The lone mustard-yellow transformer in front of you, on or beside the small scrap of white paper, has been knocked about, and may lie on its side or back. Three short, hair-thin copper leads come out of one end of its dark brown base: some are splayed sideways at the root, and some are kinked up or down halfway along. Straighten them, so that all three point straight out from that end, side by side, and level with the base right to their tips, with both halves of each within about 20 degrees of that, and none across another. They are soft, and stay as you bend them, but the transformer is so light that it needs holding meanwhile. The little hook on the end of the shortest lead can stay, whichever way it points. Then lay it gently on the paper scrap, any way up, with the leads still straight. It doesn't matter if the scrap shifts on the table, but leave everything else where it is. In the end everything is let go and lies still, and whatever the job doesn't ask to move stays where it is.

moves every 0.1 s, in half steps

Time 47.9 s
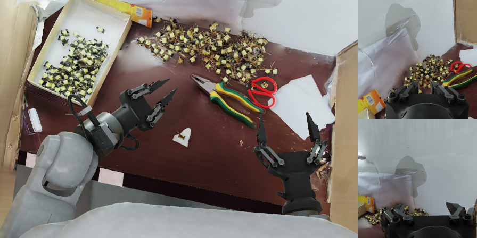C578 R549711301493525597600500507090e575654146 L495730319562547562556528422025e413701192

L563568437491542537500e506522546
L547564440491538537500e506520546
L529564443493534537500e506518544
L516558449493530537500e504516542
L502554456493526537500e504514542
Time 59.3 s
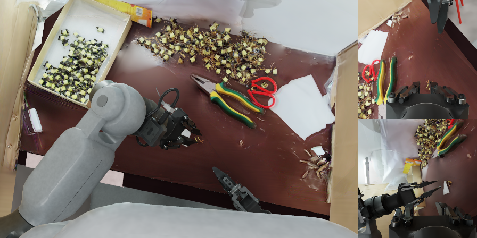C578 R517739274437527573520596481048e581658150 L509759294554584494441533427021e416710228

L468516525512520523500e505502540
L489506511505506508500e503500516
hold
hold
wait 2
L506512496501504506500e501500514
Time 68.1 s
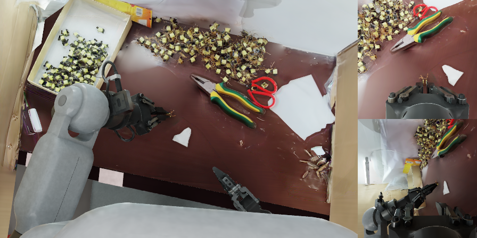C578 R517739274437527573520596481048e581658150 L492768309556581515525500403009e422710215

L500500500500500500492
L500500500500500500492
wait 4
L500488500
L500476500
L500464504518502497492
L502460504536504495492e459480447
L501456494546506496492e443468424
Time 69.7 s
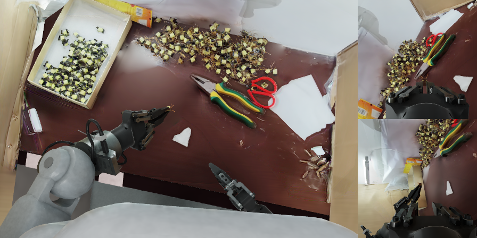C578 R514737278437528572520596481031e580660150 L493747309565551557519561423009e407696188

R467474541 L506460475552510494492
R467472541 L505466469550508494492
R467474541504500502500 L503470470552508496492
R467476541 L505474467550508496492
R465480541504500502500 L505476465550508494492
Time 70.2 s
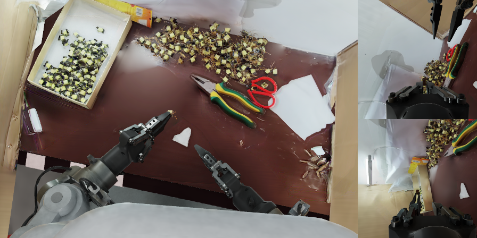C578 R506732287437527573520596482031e577668153 L494735304572514569518591463009e401688181

R465478543 L505476465550508494492
R465486543504500502500 L504490472536506497492
R465486543506498501500e461548519 L502496482524504498492
R473494532e465540513 L501498492512502499492
R484496527 L500504498
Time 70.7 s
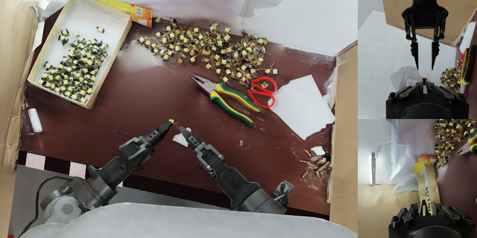C578 R499730296436525573520597485031e571677157 L495732299574495567520597486009e400688182

R491500513
R495498506
hold
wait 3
R497504506
R493508513502500500500
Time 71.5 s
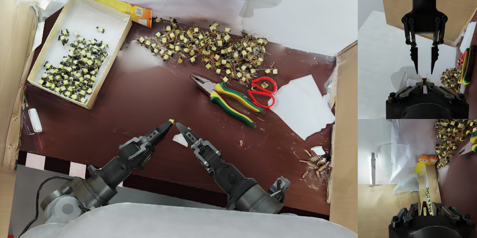C578 R497731298436524573520597485031e570679158 L495731299574495567520597486009e400688182

R495510508
R500508502
R504508500
R504506500
R506506499
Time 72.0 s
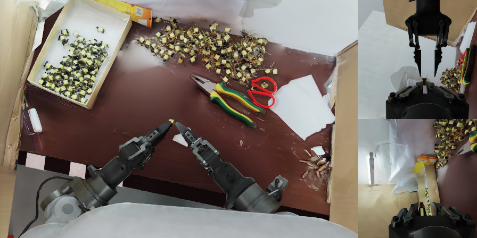C578 R497733298436524573519597486031e569681159 L495731299574495567520597486009e400688182

R506506499
R506508499
R504506500
R504504500
hold
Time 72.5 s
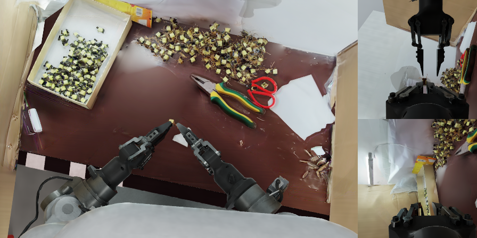C578 R498734298436524573519597485031e569681159 L495731299574495567520597486009e400688182

R500494502
R498486504
R494480504
R492482505
R488490503
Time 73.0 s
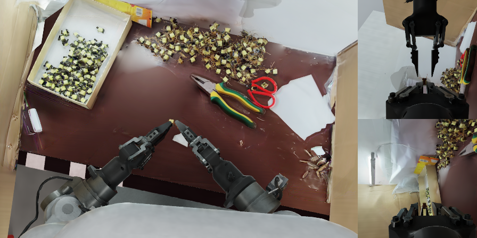C578 R497731299436524573520597486031e569681159 L495731299574495567520597486009e400688182

R484496503
R490500503
R496498502
hold
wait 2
R508500499
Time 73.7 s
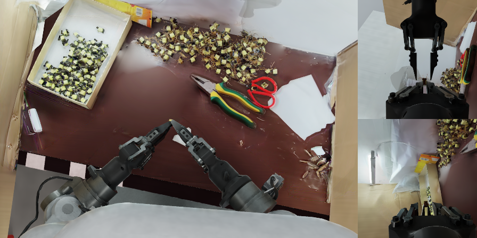C578 R495731299436524573520597486031e568682159 L495731299574495567520597486009e400688182

R516500497
R518508495
R513518493
R509520493
R506516496
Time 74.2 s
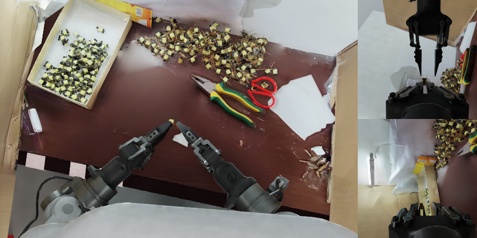C578 R498733298436524573519597486031e569681159 L495731299574495567520597486009e400688182

R504510498
R504508498
R502504500
R502504500
R500492502
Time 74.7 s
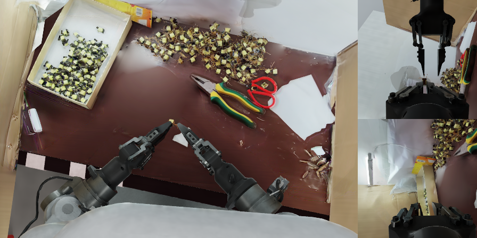C578 R498734298436524573520597486031e569681159 L495731299574495567520597486009e400688182

R496484502
R492478503
R490482503
R488490501
R486498501
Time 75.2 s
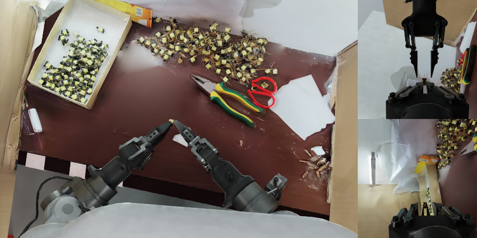C578 R496731299436524573520597486031e569681159 L495731299574495567520597486009e400688182

R490502503
R496500502
hold
R500500500500500500492
R500500500500500500492
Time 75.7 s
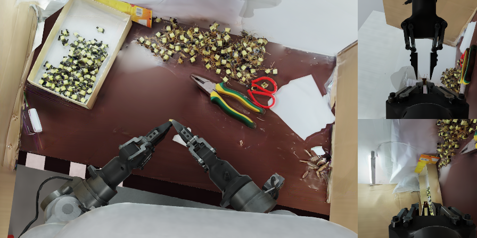C578 R495731299436524573520597486027e568682159 L495731299574495567520597486009e400688182

R502500500500500500494
hold
R504500500500500500494
R504500500500500500494
R506500499
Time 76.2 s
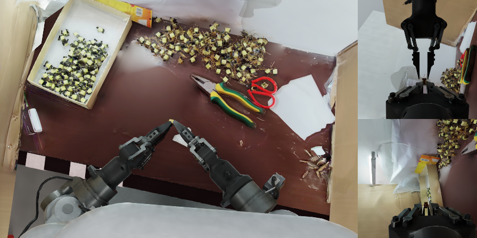C578 R496731299436523573519597486018e568682159 L495731299574495567520597486009e400688182

R506502498
R506502498
R504502496
R502502498500500500494
R500502498500500500494
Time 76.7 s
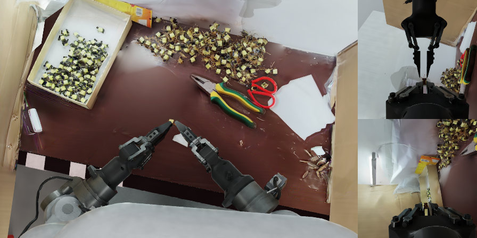C578 R496730299436523573519597486015e569681159 L495731299574495567520597486009e400688182

hold
hold
R502502498498498500514
R502502496498498500514
R502500500500500498510
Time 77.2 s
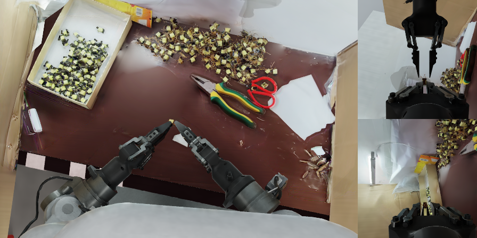C578 R496731299436524573520597486025e569681159 L495732299574495567520597486009e400688182

R502498500
hold
hold
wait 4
R500504500
R500508498
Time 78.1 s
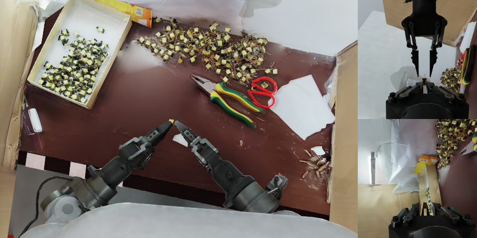C578 R497731299436524573520597486026e569681159 L495732299574495567520597486009e400688182

R502508498
R502506500
R502506500
R502506500
R502504500
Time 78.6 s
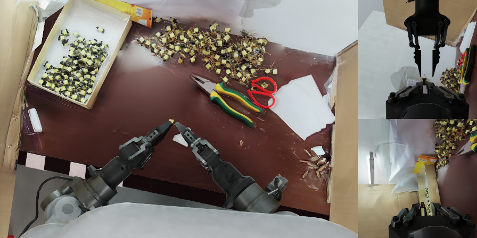C578 R497732298436524573520597485026e569681159 L495732299574495567520597486009e400688182

R500504500
hold
hold
R500498496
R497498492
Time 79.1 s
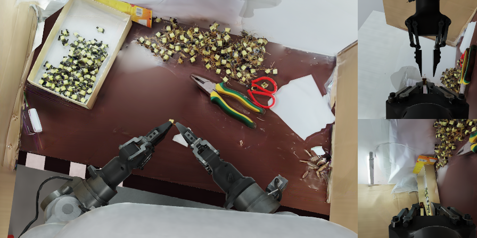C578 R497732298436524573520597486026e569681159 L495732299574495567520597486009e400688182

R497500488
R497502488
R499506492
R501512494
R502512496
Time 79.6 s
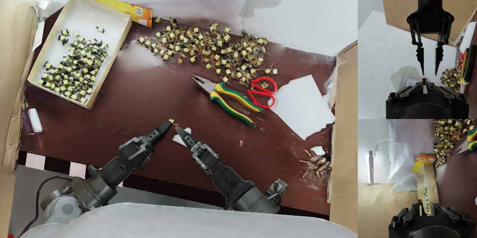C578 R497734296436524573520597486026e569680158 L495732299574495567520597486009e400688182

R502510498
R500504498
R500504498e490502497
Re490502497
hold
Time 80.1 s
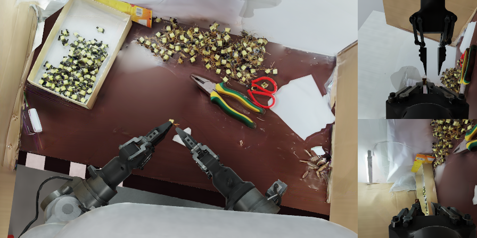C578 R497735296436524573520597486026e569680158 L495732299574495567520597486009e400688182

hold
hold
R500494500
R498486502
R498478504
R499476506
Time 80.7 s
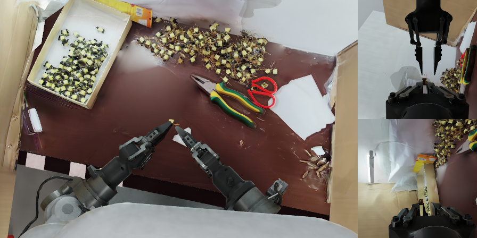C578 R497732296436524573520597486026e568679158 L495732299574495567520597486009e400688182

R501482512
R503490516
R505492516
R501488512
R499486508
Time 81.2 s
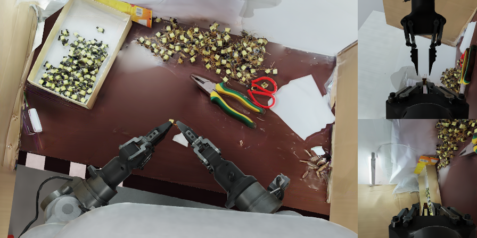C578 R497730298436525573520597485026e568680158 L495732299574495567520597486009e400688182

R499486506e512500505
R498488504e512500505
R496492500
R498494502
R498496502
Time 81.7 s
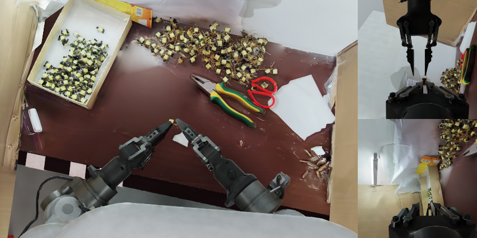C578 R497728299436524573520597485026e570680159 L495732299574495567520597486009e400688182

R498496502
R498496502
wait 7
R504500496
R505500494
R511500487
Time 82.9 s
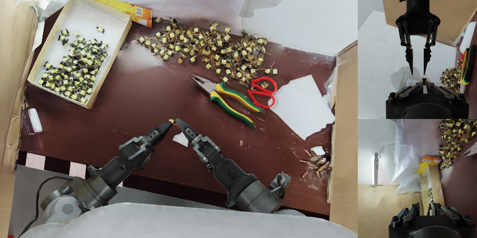C578 R497727299436524573520597486026e570680159 L495732299574495567520597486009e400688182

R517498483
R520496478 L500502498488500495492
R520496476 L500502498477498490492
R513500483505496494500 L502500496467496485492
R505504492511494485500 L502500496456496480492
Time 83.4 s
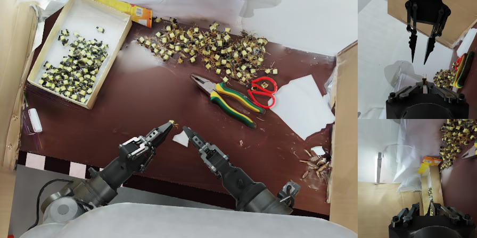C578 R501726295435524572523597489026e573675156 L495733298573502568529590466009e400686179

R503506494518490476500 L502498496454494478492
R501502492524486470500 L502496498456494480492
R501504492525484468500 L502496496456494478492
R499504492525484468500e506496499 L500496496456494478492
R501504492525484468500e496498496 L502498496454496480492
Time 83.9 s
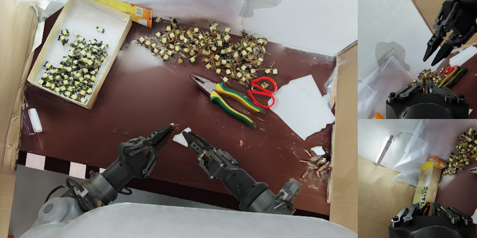C578 R501727293433527569550586515026e579673158 L495734297572518568547559435009e402683175

R504500498526488470500 L502496496456496480492
R504502496525488468500 L500494496456494480492
R499504492525484468500 L500498496454494480492
R499502492518488476500e494498497 L502494498456496478492
R499502494511492485500e479502490 L502494498456496478492
